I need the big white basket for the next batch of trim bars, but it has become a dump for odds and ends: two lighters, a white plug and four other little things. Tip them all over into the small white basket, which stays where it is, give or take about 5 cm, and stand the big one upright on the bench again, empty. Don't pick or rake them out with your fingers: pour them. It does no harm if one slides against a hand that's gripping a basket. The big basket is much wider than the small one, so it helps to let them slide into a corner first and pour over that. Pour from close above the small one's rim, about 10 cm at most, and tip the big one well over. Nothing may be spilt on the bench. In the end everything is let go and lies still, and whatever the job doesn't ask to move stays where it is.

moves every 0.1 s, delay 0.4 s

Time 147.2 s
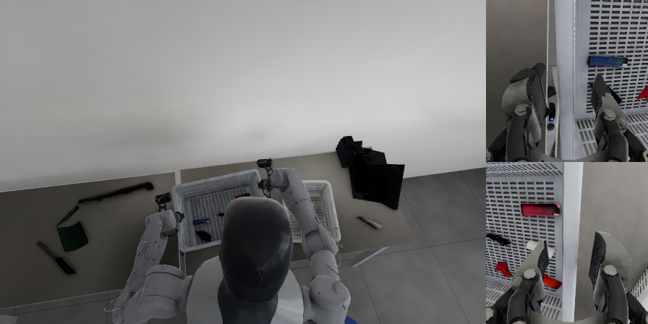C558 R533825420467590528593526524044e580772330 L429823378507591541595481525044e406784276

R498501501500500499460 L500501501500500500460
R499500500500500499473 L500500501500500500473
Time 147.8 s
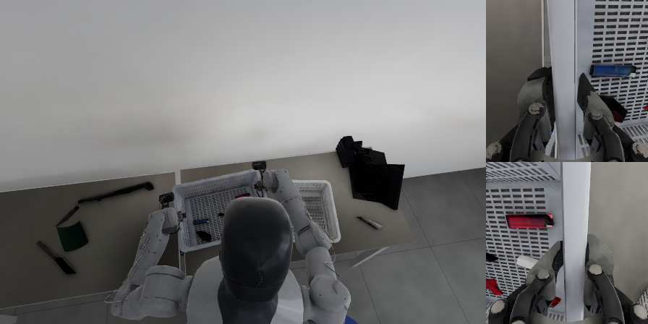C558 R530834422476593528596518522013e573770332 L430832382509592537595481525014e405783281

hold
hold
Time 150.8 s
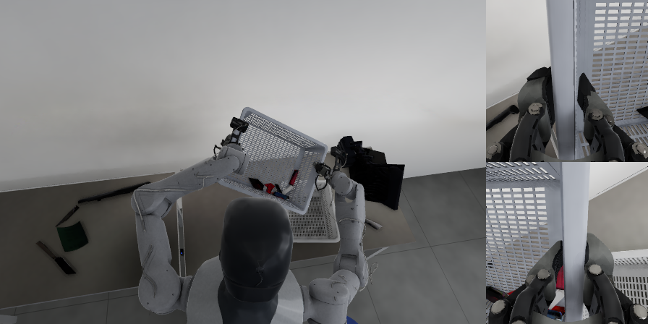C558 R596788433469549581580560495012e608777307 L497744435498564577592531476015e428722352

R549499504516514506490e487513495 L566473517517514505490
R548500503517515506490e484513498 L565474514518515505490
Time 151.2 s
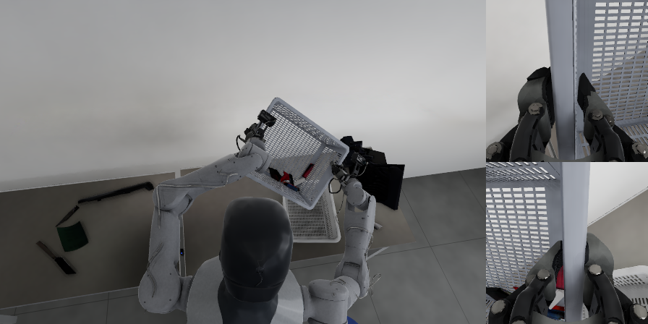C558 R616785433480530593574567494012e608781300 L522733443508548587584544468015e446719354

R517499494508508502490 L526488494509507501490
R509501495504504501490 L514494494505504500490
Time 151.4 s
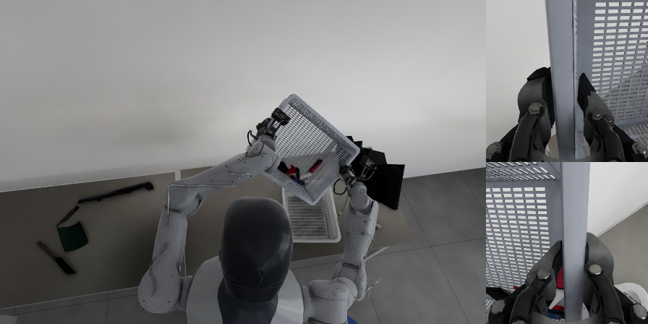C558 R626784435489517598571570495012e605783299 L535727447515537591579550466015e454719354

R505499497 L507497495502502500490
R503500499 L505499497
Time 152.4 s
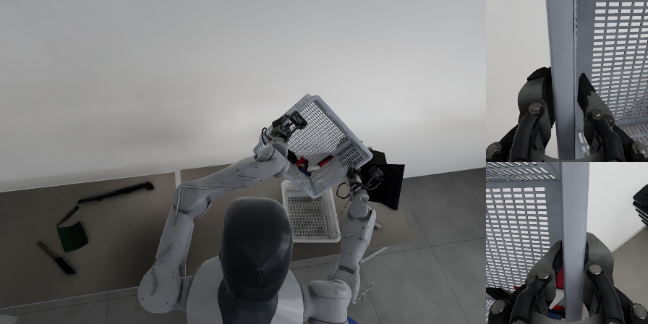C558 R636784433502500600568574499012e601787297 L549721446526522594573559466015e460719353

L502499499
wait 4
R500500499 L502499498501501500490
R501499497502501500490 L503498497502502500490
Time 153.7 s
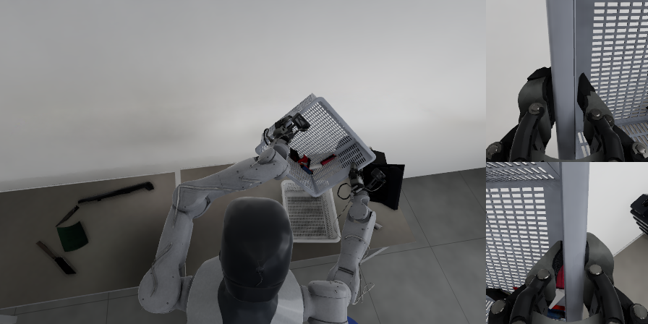C558 R639782431507494600568574500013e600788296 L552718443531516594571561466014e459719353

R499497472512506500490 L501494466512506500490
R498498472512505500490 L499496465512506500490
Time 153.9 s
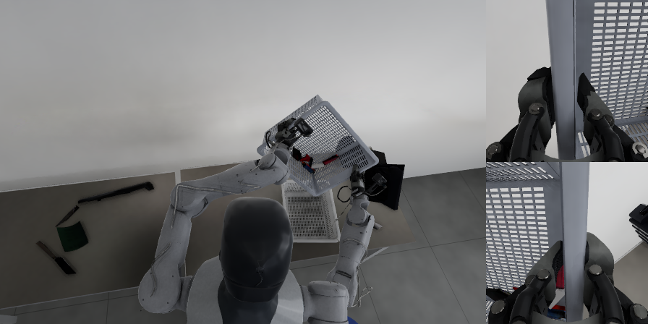C558 R640780427512486598567574502013e598790293 L554715438535509593570564468014e457719353

R497497472512505499490 L497497463512506499490e482513501
R497496473512505499490 L496497461512505499490e482517501
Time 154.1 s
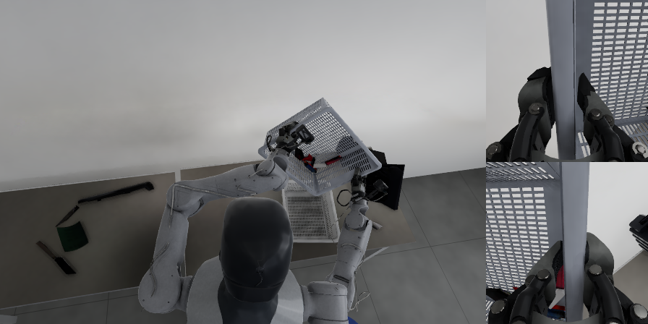C558 R641778422517478596568573505013e595792289 L556712432540501592568567470014e453720354

R496497473512504499490 L493500460512504498490
R495496473512504498490 L492501459512504498490
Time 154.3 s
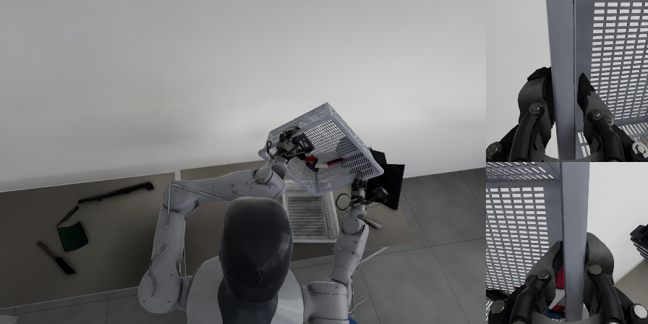C558 R641777416521469593568572509013e592794286 L556711424544492589567569473014e450720354

R494495474512504498490 L490501458512504498490
R494494475512503498490 L490501457513503498490e486525498
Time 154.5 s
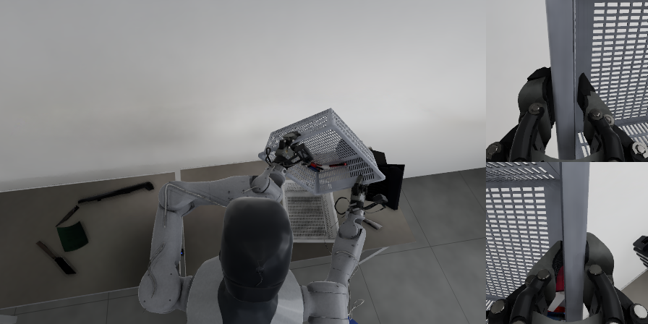C558 R641775411524460589570571513013e589796283 L556709416548484586566571477014e446722354

R494492478512502498490 L490500459512502499490e489534497
R494494482510501498490 L489504464509502498490
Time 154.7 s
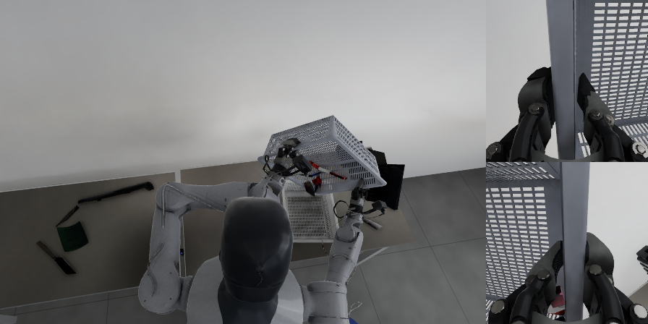C558 R641774407526454585571569516013e588796281 L555708410549477584567572480014e444724355

R496496489506501499490 L493504477505501498490
R499499494503500500490 L496504488e497521496
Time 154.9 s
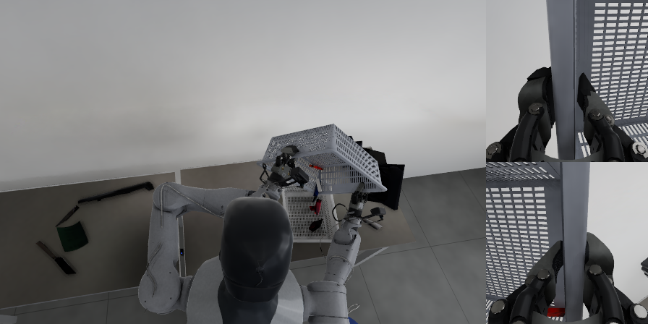C558 R640772400528444578573565521013e585797280 L553707399552466579568572487015e441725354

R499501498 L498504496e498520497
L498504500
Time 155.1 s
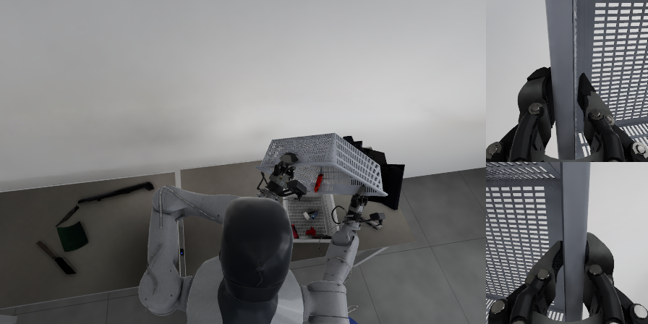C558 R639769396528437573574562526013e583798279 L551707390552458574568572492015e439731354

L499503502
L499503501
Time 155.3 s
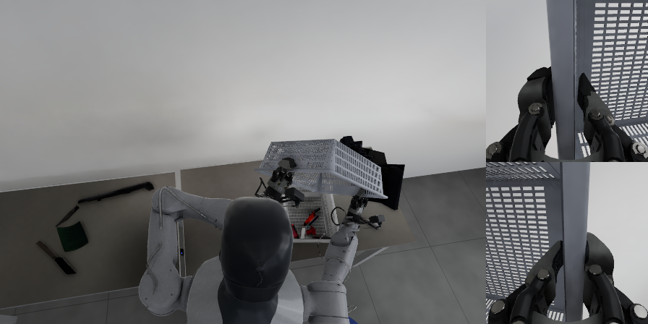C558 R638768394527434570575560528013e582798279 L550707386552455572569572494015e438732354

L499503501
L499502501
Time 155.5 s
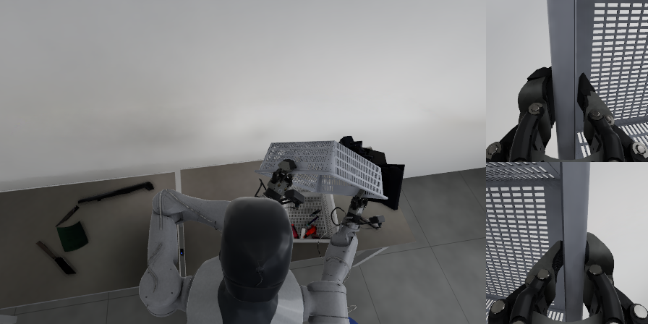C558 R638768394527434570575560528013e582798279 L550707385552455572569572494014e438736353

L499502501
L499502501
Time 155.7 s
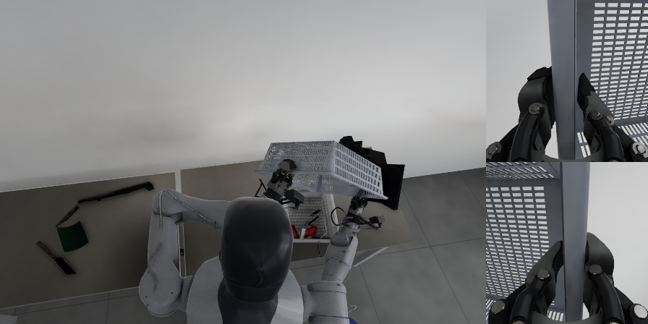C558 R638768394527434570575560528013e582798279 L550707385552455572569572494014e438736353

L499502501
L499501501
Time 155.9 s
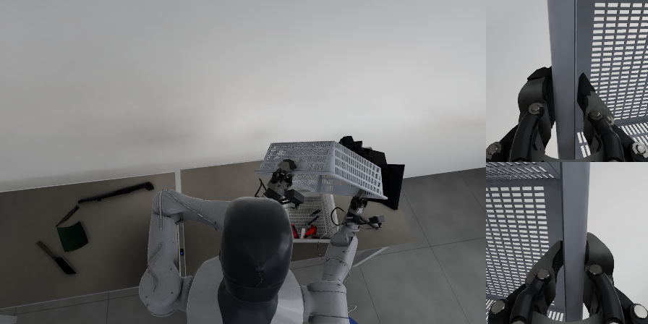C558 R638769394527434570575560528013e582798279 L550707385552455573569572494014e438737353

L500501501
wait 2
R501501501499500500490 L501501505
R501502503498500500490 L501501509498500501490
R502506512493499501490 L505502525493499502490
R504510520489499502490 L509502539489498502490e508509499
R505510529484497503490 L511500555485496502490e517509500
R505510537481495503490 L511502566481495502490
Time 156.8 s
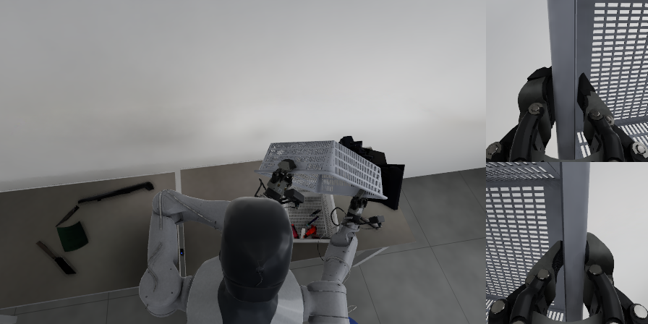C558 R638769394527434570575561527013e582798279 L550708386552456573569572493014e438737353

R503507543480492502490 L508502569480492502490
R502504546480491502490 L506502569480491502490
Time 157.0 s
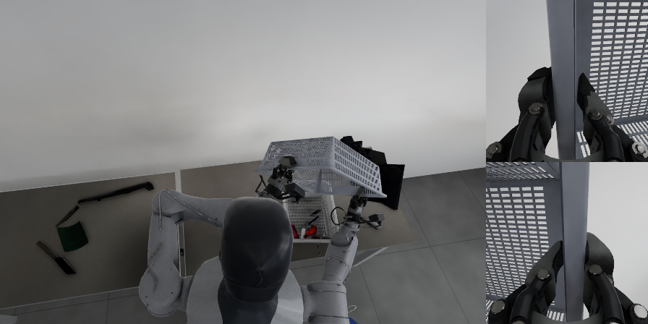C558 R639772397528440575573564524013e583798279 L551709392553462576568573489014e438737353

R499505549479489500490 L499508568479489501490e538491499
R495506551478487500490 L492514567478487500490e541490496
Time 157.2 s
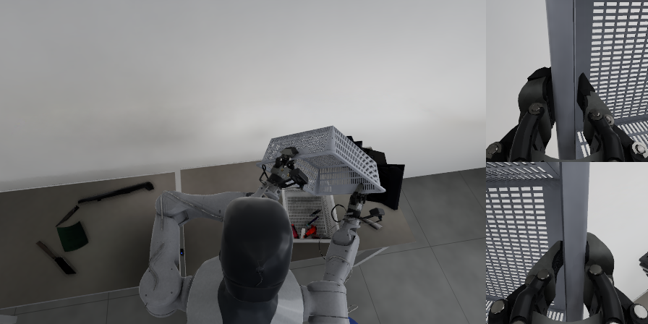C558 R640776403528451583571568517013e585797280 L554711404551474582566573482014e442738353

R487507546477485498490 L479521556477485498490
R480505540478484497490 L469522544477484497490
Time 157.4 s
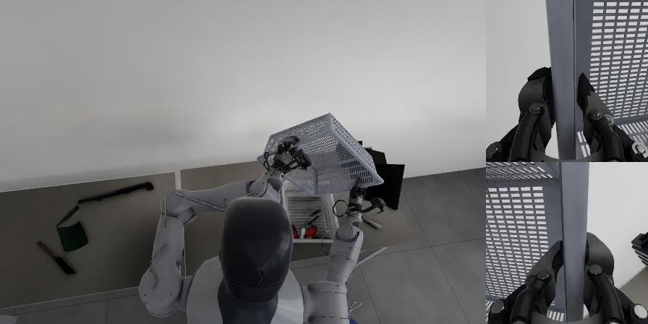C558 R640779412524465591568572510013e589796283 L555712418547488588566571474014e448737353

R468501524479484496490 L455522521478483497490
R459498511480484496490 L445521503480483496490
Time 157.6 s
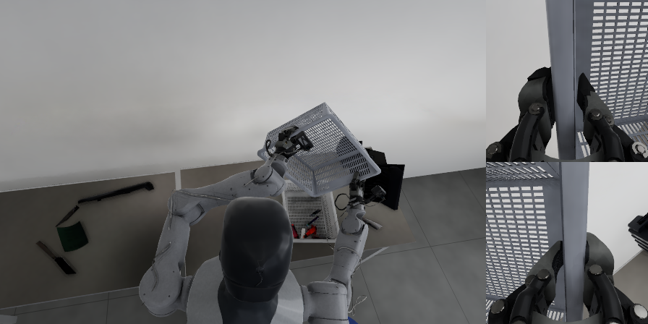C558 R640782421516481597567574504013e594793288 L555715432540503592567567468014e455735353

R454496501483484495490 L439519489482485495490
R451496496484485494490 L437520483484486494490
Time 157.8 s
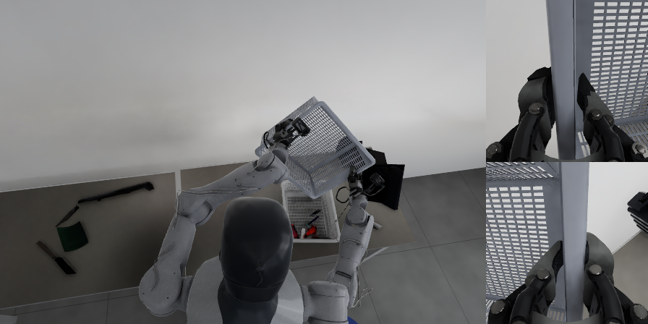C558 R636785430505498600567574498013e600789294 L550721443530519594571560465014e461733352

R450498496486486494490 L437522481486487494490
R449499497487487494490 L437523481487488494490
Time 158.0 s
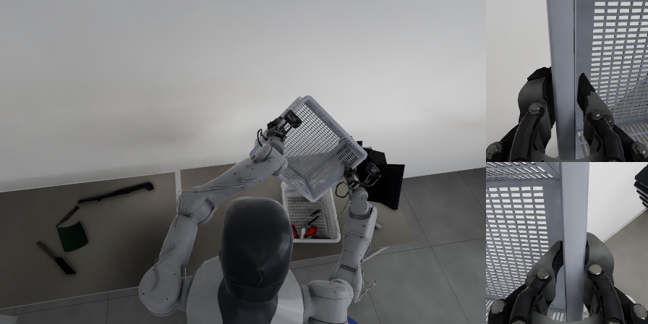C558 R632787433496511599568573495013e603785298 L543726446521531593576555464014e462731352

R448501499488487494490 L437525481488488494490
R448502501488488493490 L437526482489488494490
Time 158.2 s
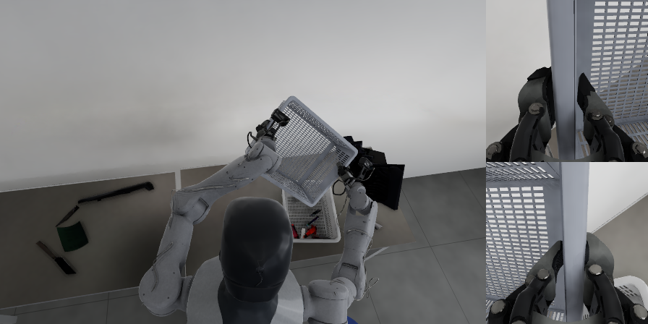C558 R620787433483527595572569493013e606782300 L528731444510546588582546467014e455732353

R447503501489488493490 L437526481490489495490
R446504501490488493490e487493524 L438526479491490495490
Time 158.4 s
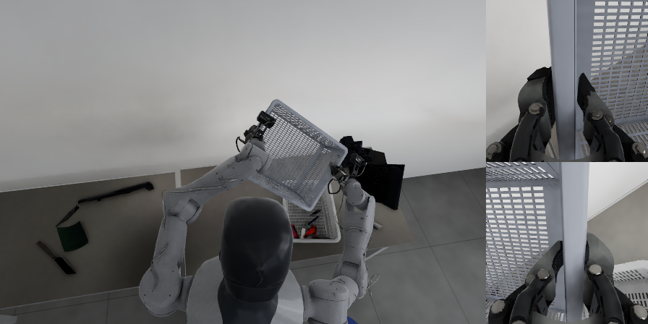C558 R610788432476538589575565492013e607781302 L515737439504555583587539470014e447734354

R447508498491488494490e485495522 L441530475492490495490
R447511497491489494490 L442532474492490494490e450500476
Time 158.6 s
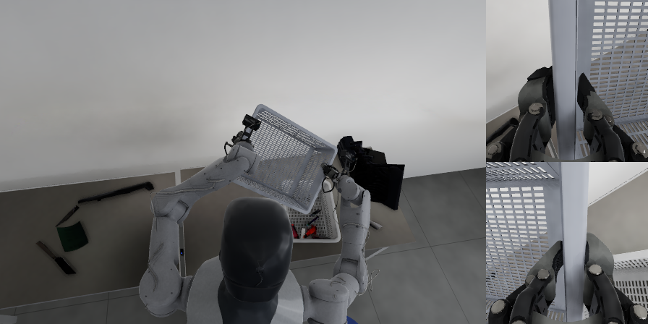C558 R600789432471548583579561492013e607779305 L502743435500563577592531474014e436734353

R449515493491490493490 L445537471492490494490
R451515492491490493490 L447538470492490494490
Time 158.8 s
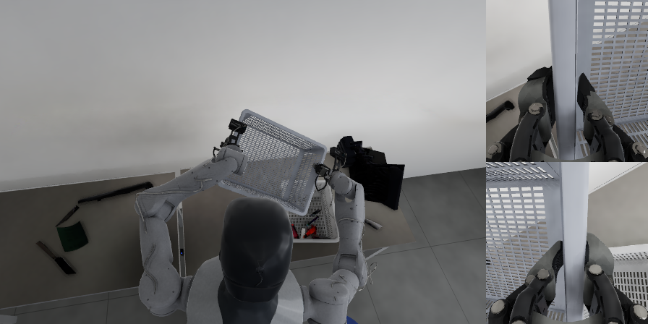C558 R593790432468554578581558493013e607777308 L493748432498568573594526478014e427731352

R453518491492490493490 L451541468492490493490
R454519491492490493490 L452542467493490493490
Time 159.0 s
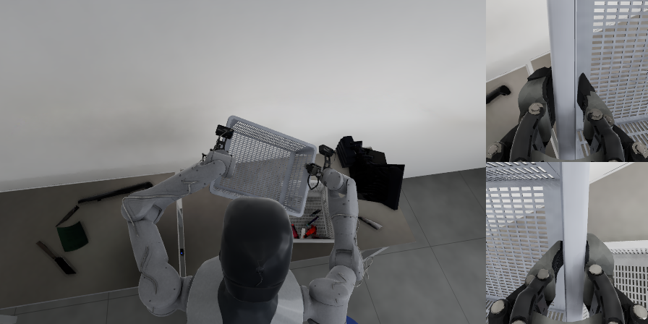C558 R583791432465561572585553496013e604776312 L482754427496573568596521483014e416730348

R456523489492490493490 L455546466493491493490e464512457
R457524489493491493490 L458548466494491493490e467511455
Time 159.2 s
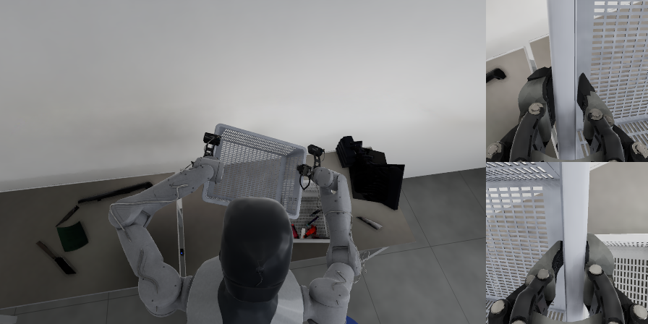C558 R571795430464569563588547499013e601775317 L469764420495579562598514490014e405732341

R459528490493491493490 L461550467494491493490
R460530490493491492490 L463553467493491492490
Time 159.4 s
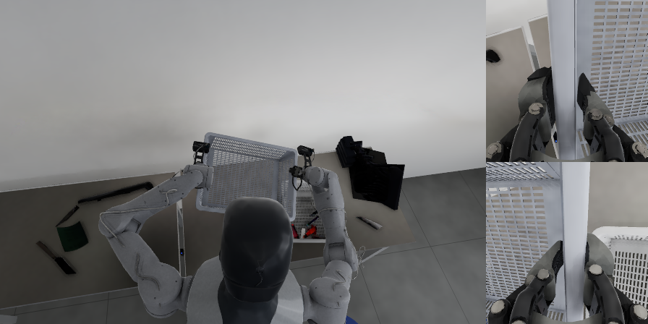C558 R563799428463574556590543502013e598774319 L459772413495582557600509496014e397736334

R463533490493491492490e482493514 L467556468494491492490
R465535491493492492490e481492514 L469558469494492493490
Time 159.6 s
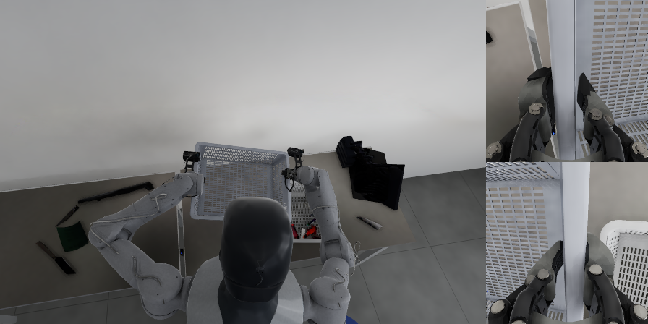C558 R555803427464579550592538506013e595773322 L451782406497585552600503501014e390739326

R470537493494492492490 L475558472494493494490
R472536495495493493490 L477556476495493494490e496512472
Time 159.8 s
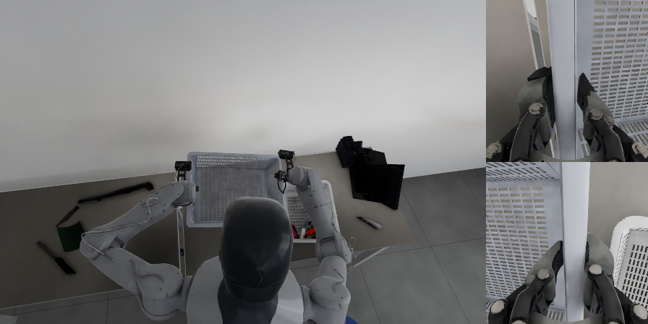C558 R550808425466582546594534509013e592773324 L446789401498587549600499505014e386741319

R478531497496494494490 L483549481496494495490e499514478
R482527497496495495490 L486543484497494495490
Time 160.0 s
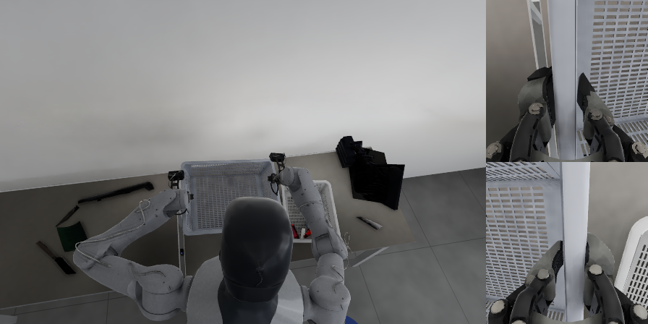C558 R542816423469587539595528513013e588772327 L439804393502590544599491512014e381743309

R487519499497496497490 L491530490498496497490
R490515499498498498490 L492521494498497498490
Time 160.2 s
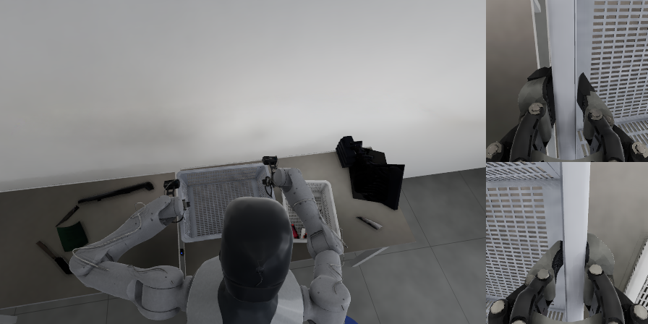C558 R537823423472590534596523517013e583771330 L434815388505591541598487517014e380745303

R494507500 L494511499
R496505499 L496505501
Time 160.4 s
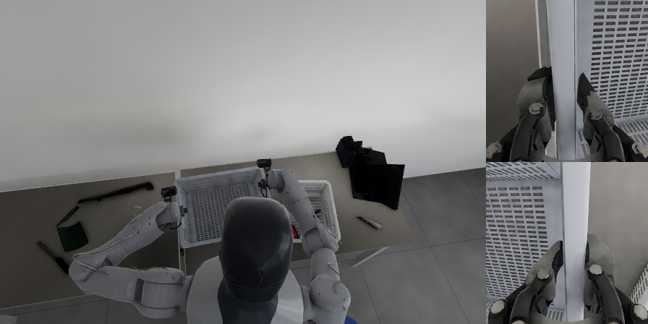C558 R533829422475592531596520520013e579770331 L432825384507592539596484521014e379747299

R498503498 L497502502
R498503498 L497502501
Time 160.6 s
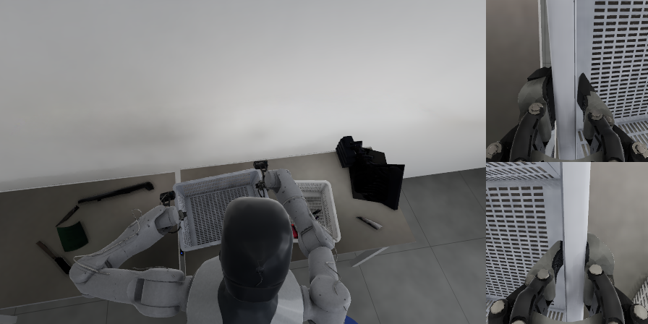C558 R531832422476593529596518521013e576769333 L431830382509593537595482523014e379749297

R498502498 L497501501
R498502498 L497501501
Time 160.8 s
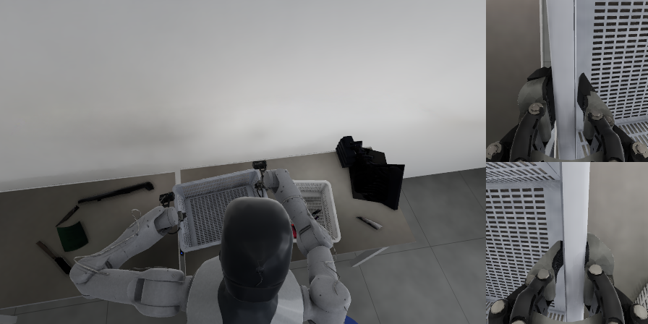C558 R530833423477593529596517522013e574769333 L430832382509593536595481524014e380749297

R498502498 L497501501
R498502499 L497501501
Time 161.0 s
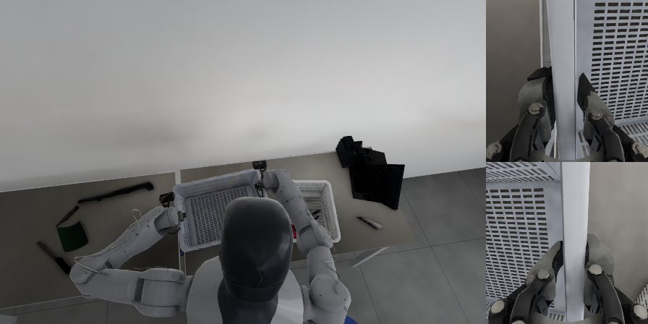C558 R530833423477593529596517521013e574769333 L430832382509593537595481524014e380749297

R498502499 L497501501
R498502498 L497501501
R499501498 L497501501
R499501498 L498501501
L498500501
L498500501
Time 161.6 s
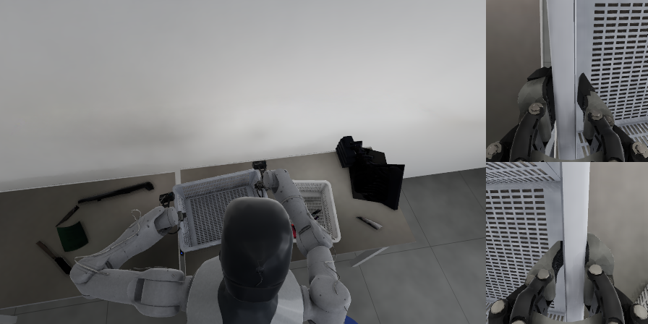C558 R530834423477593529596517521013e574769333 L430832382509593537595481524014e380749297

L498500501
L498500501
L498500501
L498500501
L498500501
L498500501
R499500499499499500528 L498500501500500501526
R499500499499499500528 L498500501500500501526
R500500500500500500522 L500500500500500500521
R502499502500501500505 L502499500500500499505
R502499502
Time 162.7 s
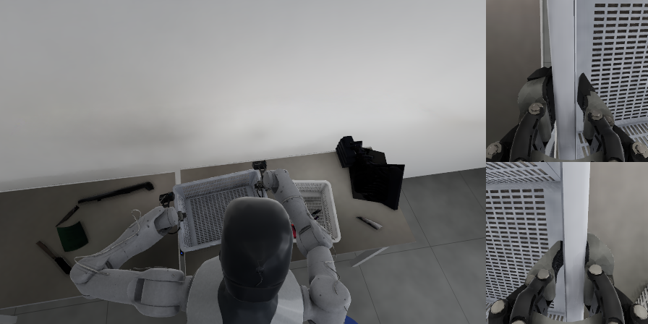C558 R530834422477593528596517522015e574769333 L430832382509593537595481524016e380750297

R502500501
hold
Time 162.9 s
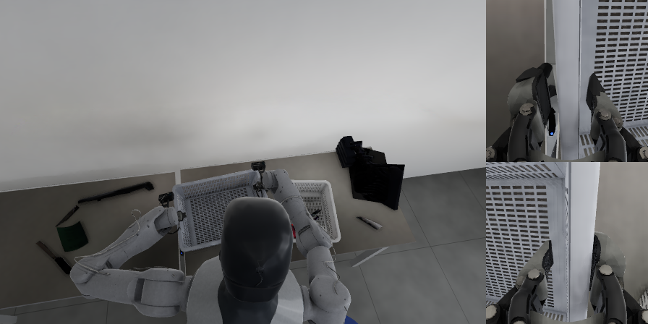C558 R529834422477593527596517523037e574769333 L429832382508593537595482525036e380750297

R501493499500500502500 L500494497
R503488497500499504500 L499489495501500500500
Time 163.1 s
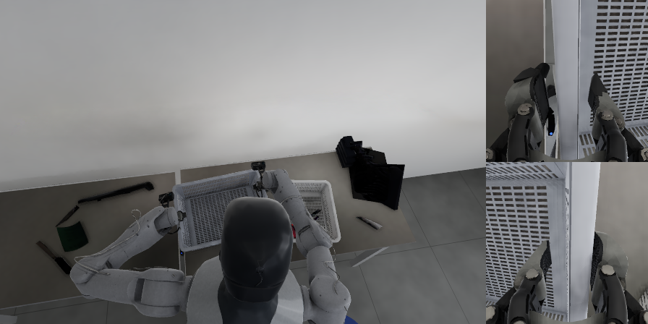C558 R529834422477593527596517523039e574769333 L429832382508593537595482525038e380750297

R509470492500498508536 L497471488504499501537
R514456486500496512536 L496456481506499502537
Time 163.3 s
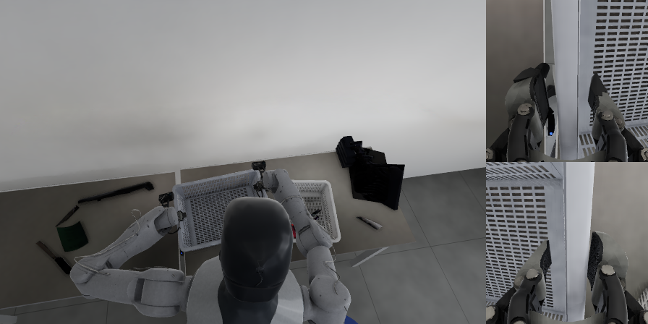C558 R530834422477593527596517522039e574769333 L429832382508593537595482525038e380749297

R516450488501496513539 L496451479506500503540
R517455488501497511521 L496455479505500503522
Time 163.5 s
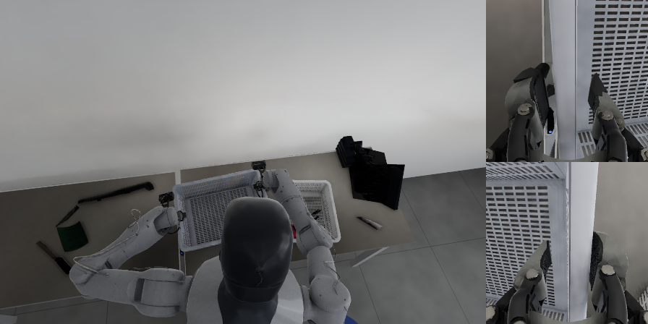C558 R529833422476593527596518523039e574769333 L430832382509593537595481525038e379749297

R512471492501498507511 L497471485503500502511
R508484496501499504500e519492498 L497486491
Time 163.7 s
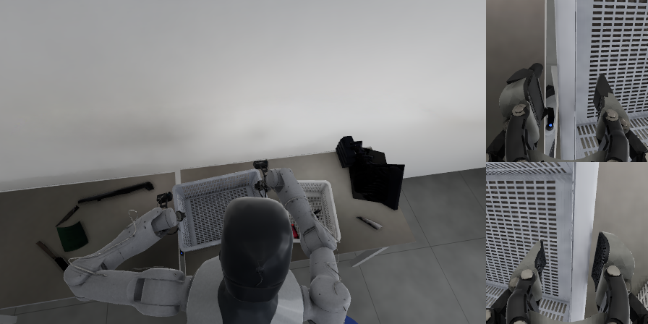C558 R530826419468591526593526525060e580770331 L429824379508591541595481525059e377742294

R503496497e513492500 L498496496
R506500501 L499499498
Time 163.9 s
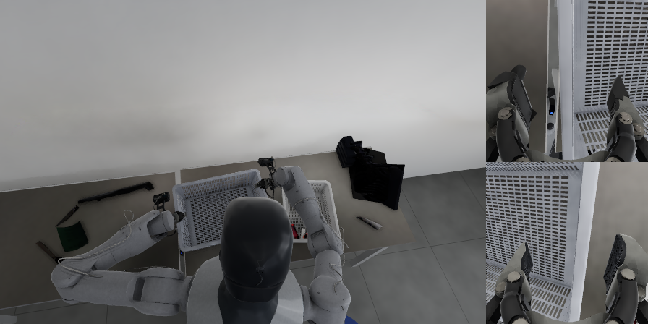C558 R532818417461588526591532527079e585770330 L428816376507590544595481525079e375733292

R502501501
hold
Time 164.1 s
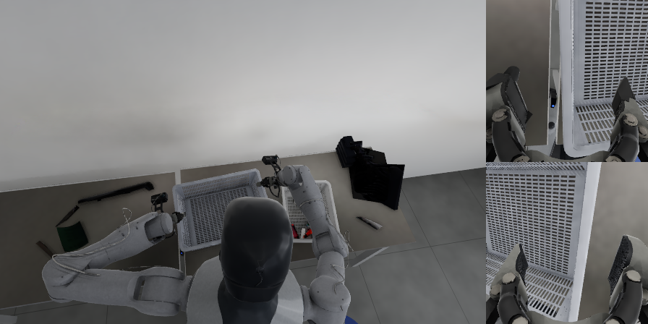C558 R534810415454585525588539529090e590770328 L428809373506588546595481525090e374720291

hold
hold
